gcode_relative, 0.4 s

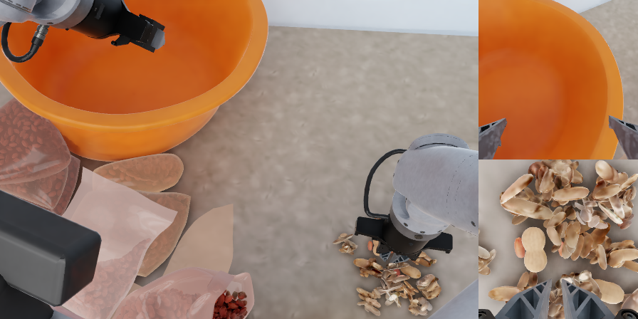R 431 -243 22, 0 0 -100, 20 -98 0, 7. L 459 196 319, 58 -8 -81, -14 -99 0, 83. Camera 1 -166 856, 51 23 -83, 41 -91 0

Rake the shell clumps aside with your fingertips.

T1 G91 G1 X-18.9 Y-0.9 Z0.3 A0.0 B0.0 C0.0 S10.2
